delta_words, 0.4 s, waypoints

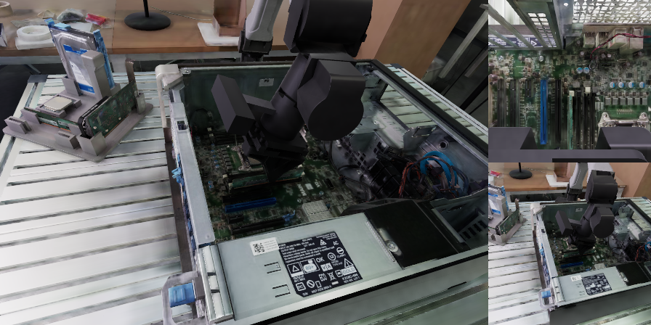R 87 332 308, -32 94 -9, -28 0 96, 19. Camera 398, 8 71 70, 99 -11 0

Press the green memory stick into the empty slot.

R up 2 away 2 tipaway 0 close 1
